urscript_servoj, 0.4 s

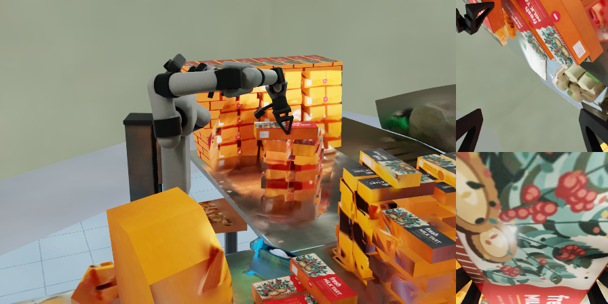R joints -100 21 -76 -92 -12 -29 -70, 456 92 420, 26 3 -97, -9 100 1, 87. L joints 45 45 116 -132 37 -58 -86, 263 332 522, 85 -23 -47, -22 66 -72, 89. Torso joints 684. Base. Camera 305 -1806 1009, -4 94 -34, 100 4 0
servoj([-1.7430, 0.3676, -1.3260, -1.6042, -0.2008, -0.5096, -1.2259]) # right
rq_move(9) # right
servoj([0.7777, 0.7905, 2.0297, -2.2998, 0.6398, -1.0050, -1.4926]) # left
rq_move(2) # left
set_torso([0.684])
set_base([0.000, 0.000, 0.0000])

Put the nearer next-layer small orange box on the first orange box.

servoj([-1.6980, 0.1666, -1.2483, -1.4192, -0.2372, -0.5963, -1.2668]) # right
rq_move(124) # right
set_base([0.000, 0.000, 0.0004])
